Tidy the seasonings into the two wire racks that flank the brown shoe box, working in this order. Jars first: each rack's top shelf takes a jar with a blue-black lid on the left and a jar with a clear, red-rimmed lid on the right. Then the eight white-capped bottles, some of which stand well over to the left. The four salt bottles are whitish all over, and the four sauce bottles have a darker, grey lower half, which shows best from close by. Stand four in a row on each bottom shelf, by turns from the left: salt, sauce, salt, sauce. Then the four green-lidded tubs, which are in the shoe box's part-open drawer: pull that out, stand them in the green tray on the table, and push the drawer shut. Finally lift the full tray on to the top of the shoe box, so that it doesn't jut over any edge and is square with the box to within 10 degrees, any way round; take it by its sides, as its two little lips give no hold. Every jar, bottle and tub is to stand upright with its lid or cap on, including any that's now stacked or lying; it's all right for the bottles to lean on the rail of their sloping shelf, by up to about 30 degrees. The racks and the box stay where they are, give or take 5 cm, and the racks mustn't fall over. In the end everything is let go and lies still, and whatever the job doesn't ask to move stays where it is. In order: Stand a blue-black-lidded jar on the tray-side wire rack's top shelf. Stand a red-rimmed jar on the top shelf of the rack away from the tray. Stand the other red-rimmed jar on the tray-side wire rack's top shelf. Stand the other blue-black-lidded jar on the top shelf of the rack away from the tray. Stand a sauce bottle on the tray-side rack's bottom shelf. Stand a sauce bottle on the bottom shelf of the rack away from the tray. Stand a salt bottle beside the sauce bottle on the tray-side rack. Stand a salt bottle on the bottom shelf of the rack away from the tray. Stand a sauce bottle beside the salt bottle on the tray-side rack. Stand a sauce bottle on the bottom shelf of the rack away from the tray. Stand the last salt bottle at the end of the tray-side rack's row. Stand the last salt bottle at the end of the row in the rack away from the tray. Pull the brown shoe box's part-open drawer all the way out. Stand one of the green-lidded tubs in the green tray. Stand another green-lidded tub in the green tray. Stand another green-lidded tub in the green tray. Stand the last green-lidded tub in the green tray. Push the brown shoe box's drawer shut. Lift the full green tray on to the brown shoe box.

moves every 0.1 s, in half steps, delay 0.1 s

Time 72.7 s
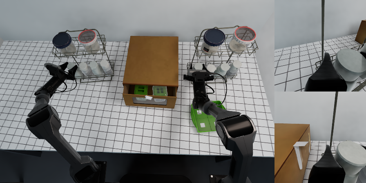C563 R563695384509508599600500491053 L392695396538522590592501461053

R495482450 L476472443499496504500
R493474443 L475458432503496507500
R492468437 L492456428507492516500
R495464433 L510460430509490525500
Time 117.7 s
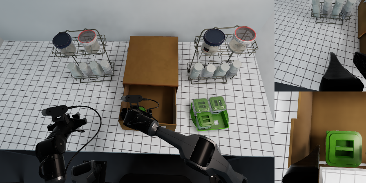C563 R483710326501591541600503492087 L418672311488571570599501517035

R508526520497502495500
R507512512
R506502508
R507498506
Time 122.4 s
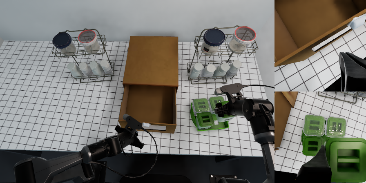C563 R581683319501592539599493514070 L482706299529587540581500441000

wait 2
R515520499
R531540497500502502490
R537572499501504506490
R536592502500506510490
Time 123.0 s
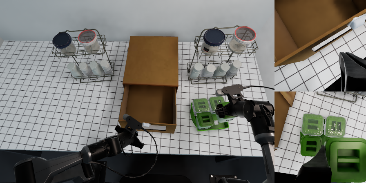C563 R584688319500592539599494513070 L482706299529587540581500441000

R520596509502506511490
R511588515504506511490
R505568514503504507490
R504554509
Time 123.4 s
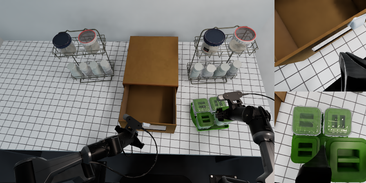C563 R586702320496591540599500510070 L482706299529587540581500441000

R503546505
R502544500
R502542500
R500540500
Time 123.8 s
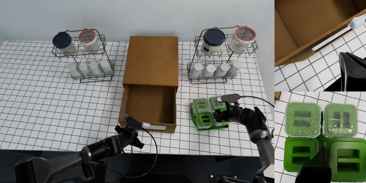C563 R586708321496591541600500509070 L482706299529587540581500441000

R500538500
R500536498
R499526498
R499518498
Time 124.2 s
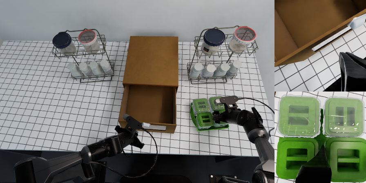C563 R586713321496591541600500509070 L482706299529587540581500441000

R499512498
R501510496
R501510496 L502500517
R499510496 L504498534
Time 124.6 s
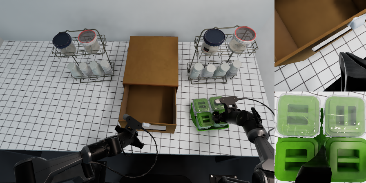C563 R586713321496591541600500509070 L482706300528587540581501441000

R499508498498500500514 L507498547500500498500
R499506498498500500509 L509498549
R500502498500500500507 L508500551
R499504496 L510500554
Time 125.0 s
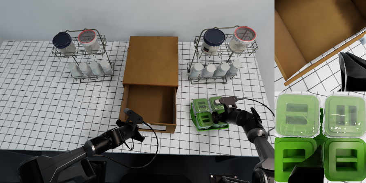C563 R587714321497591542600499509079 L483706308528587540581501441000

R499484485 L511500564500500498500
R499462477 L513498575
R500446465496508507500 L513496585
R504438458495516511500 L511494591
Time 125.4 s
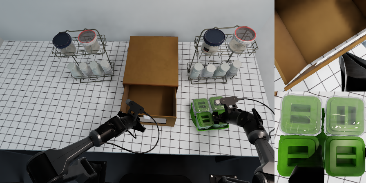C563 R586709319495591542600501509079 L485707320528587540581501441000

R505448452494540527500 L513494593
R505462446493556539500 L512494595
R500484447489574555500 L513494593503500497500
R494500447487582565500 L511492591
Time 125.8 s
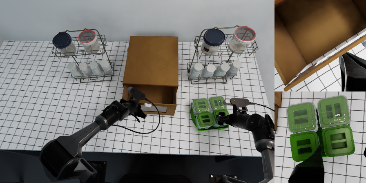C563 R587703313492591541598514488079 L486707334529587540580501441000

R485518449483584570500 L510492580
R482526453481582572500 L508494570
R479532458479580573500 L507494555
R478536462478580575500 L506494545
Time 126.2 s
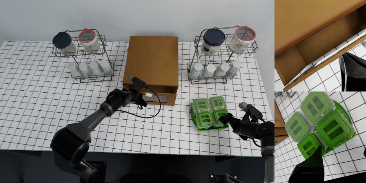C563 R587705306480589542571543444079 L488707347529587541580501440000

R477538466478570569460 L506494536
R478534470479562563460 L505494532
R481526477482548551460 L504492528
R482520481486536542473 L504494528
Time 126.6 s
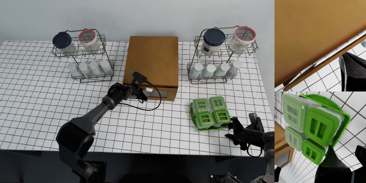C563 R586711301467584543526552419038 L489707354529587541580501440000

R484510488492520527486 L504494517
R487504493494510517500 L502494509
R489500493497504512500 L502494500
R489500493498502510500 L500494500
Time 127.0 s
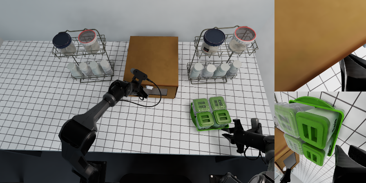C563 R585713300463582544510551414018 L489707357529587541580501440000

R489500493498500508500 L500494500
R489500493498500508500 L500494500
R491500496499500506500 L500494500
R495500497 L500496500
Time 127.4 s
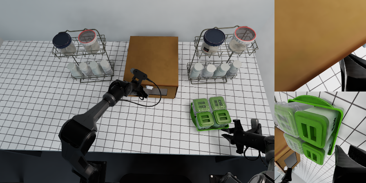C563 R584713299461581544508551414018 L489706357529587540580500440000

hold
hold
hold
hold
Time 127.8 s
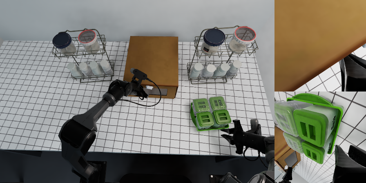C563 R584713299460581544507551414018 L489706357530587540580500441000

hold
R490516508
R481534518
R480544524500500500500
R483546527
R488542526 L494480490
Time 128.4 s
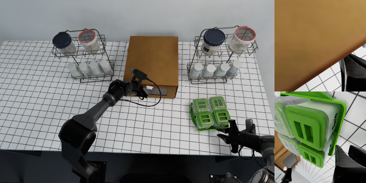C563 R580719302458580543506550414018 L489706357530587540580500441000

R487538522 L488462483
R491534520 L478444470
R492530517 L470438462500498502500
R494528515 L443436447498492501500
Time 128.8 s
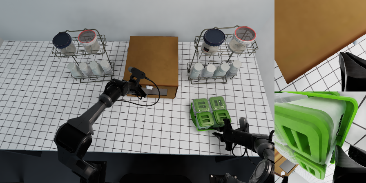C563 R577724305458580544505550414018 L487697354531585542581500441000

R495526513 L417436435496486501500
R498518510 L386446424494476499500
R501510504 L370456416495470497500
R503506503 L360468413497464493500
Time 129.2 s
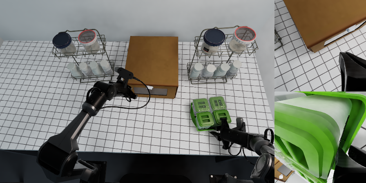C563 R576727306458579544505551414018 L471684344528584546587499450000

R502504500 L358474413498460491500
R502504500499498496482 L361480412502456492500
R504504501499498496482 L361482410504454493500
R504504499499498496491 L365486411508450494500
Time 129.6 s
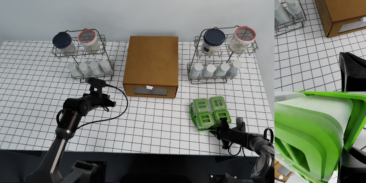C563 R576727306458580544505550414009 L446676331519580557596496473000

R504502499501498496491 L367488411511446496500
R504502499501498496492 L386492418512450503500
L401494423513454507500
L426500439510462509540
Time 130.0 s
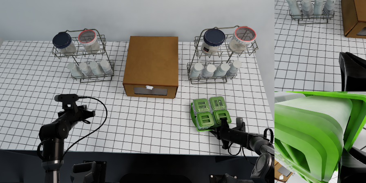C563 R576727306458580544505550414009 L426671318500573568600497503000

L440504451506468510540
L466512471501482506540
L483516484498490501529
L494520492494496499516
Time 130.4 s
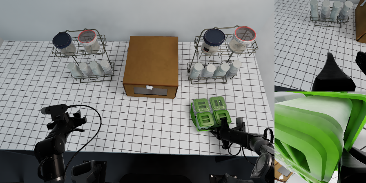C563 R576727306458580544505550414009 L419669312488568572599501516054

L497518495494498499506
L499516496
L501518496
L501516496
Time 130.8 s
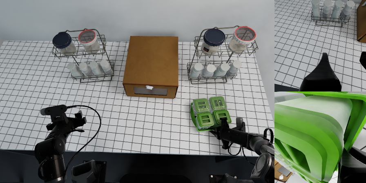C563 R576727306458580544505550414009 L418670312487569571599501516059

L499510498
L500504500
L500502500
hold
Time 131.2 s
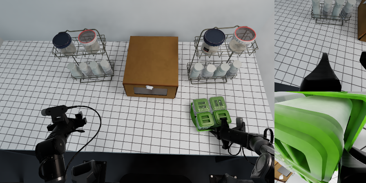C563 R576727306458580544505550414009 L418671311487570570599501517059

hold
hold
R500488500
R500474500
R501460502
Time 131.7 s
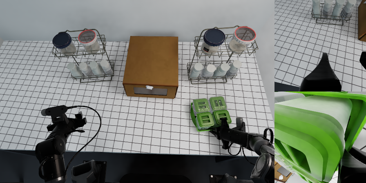C563 R576727306460581543506549413008 L418671311487570570599501517059

R501446506
R498422518508500502493
R494400527511500505493
R484378541511502507493
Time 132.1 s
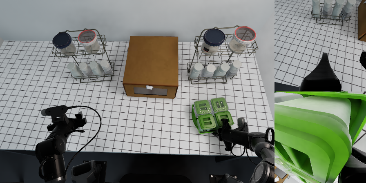C563 R578722304462583540508546412008 L418671311487570570599501517059

R478364550508504508493
R474358560506506508493
R472358565507508506493
R469360571509512506493
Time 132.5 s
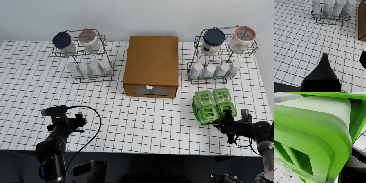C563 R575705311462583540507545411008 L418671311487570570599501517059

R468360575511514505493
R468360575513516505493
R469362577514516503493
R476378568514514503493
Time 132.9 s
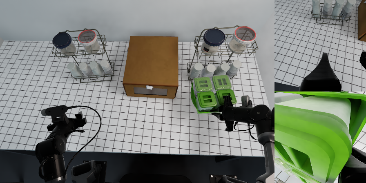C563 R570690321464584541502545410008 L418671311487570570599501517059

R480394557514514503493
R487420538514510503493
R492436527516508504493
R495446519516506504493
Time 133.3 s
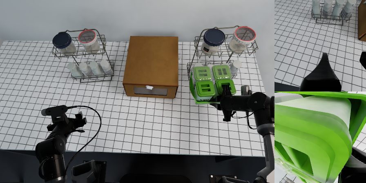C563 R568683326465584541498543410007 L418671311487570570599501517059

R495448519516504502493
R497446520518504502493
R497444520518504502493
R498450518518504502493
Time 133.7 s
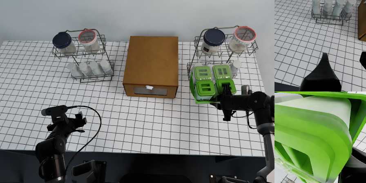C563 R568682326466584542498544410007 L418671311487570570599501517059

R495464511514502503493
R496480507508502502493
R501492506
R503496505
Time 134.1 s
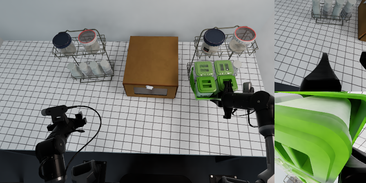C563 R567677328465581547497549413007 L418671311487570570599501517059

R501498502
hold
hold
hold
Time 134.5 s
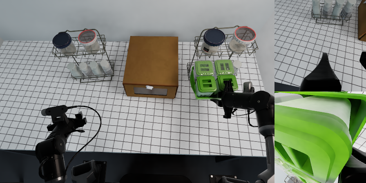C563 R568677328465581547496549413007 L418671311487570570599501517059

hold
hold
R480500497499494498493
R460498495499488496493
R440496492499484494493
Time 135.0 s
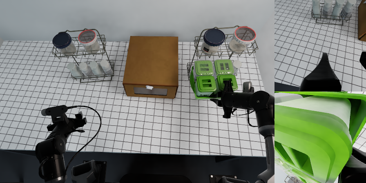C563 R565677328465581546498549413007 L418671311487570570599501517059

R430494492500482492493
R423490496500480492493
R418490499500480492493
R415490513502484492493
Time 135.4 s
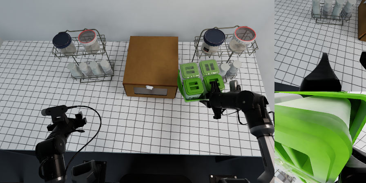C563 R552675326462582542510549413007 L418671311487570570599501517059

R414494525502486492493
R420496545501494494493
R427496559
R433494573505506497493
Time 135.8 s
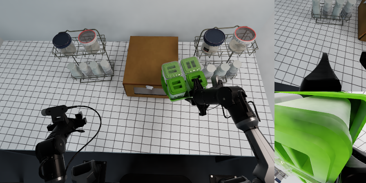C563 R536674331461583539518548414007 L418671311487570570599501517060

R438492578507510497493
R443492583508512500493
R447490586510514500493
R450492589510514500493
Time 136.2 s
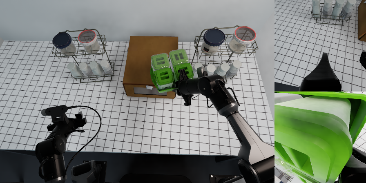C563 R525673343462583541513549414007 L418671311487570570599501517060

R452492591512516501493
R456496592514516503493
R458498593514518503493
R460506589514516503493
